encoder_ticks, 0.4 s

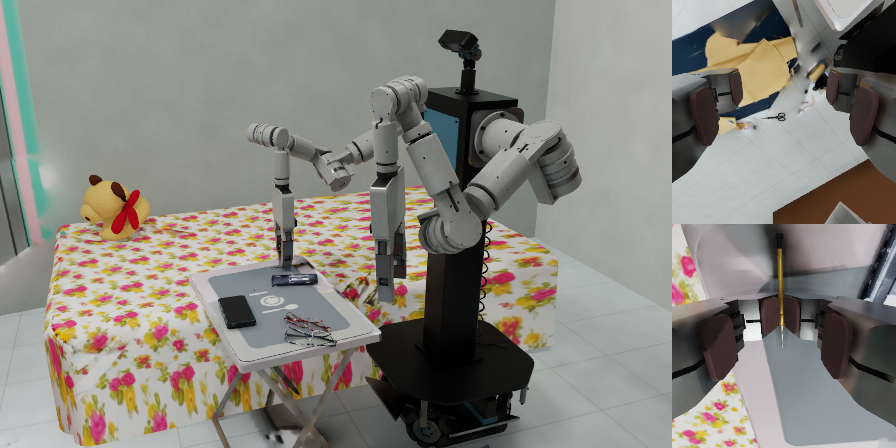R joints 155 -90 53 60 -143 114 -143, 520 -246 7, 0 0 -100, 7 100 0, 20. L joints -148 -74 112 -107 -70 150 -24, 433 434 223, -9 -3 -100, -66 -75 8, 102. Camera 1028 1678 881, -32 -88 -34, -94 34 0
3810,1024,2650,2727,419,3348,419,20,360,1203,3325,834,1251,3751,1779,102

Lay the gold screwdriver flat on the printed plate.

3807,1024,2649,2727,418,3345,418,18,356,1203,3325,839,1253,3750,1783,102
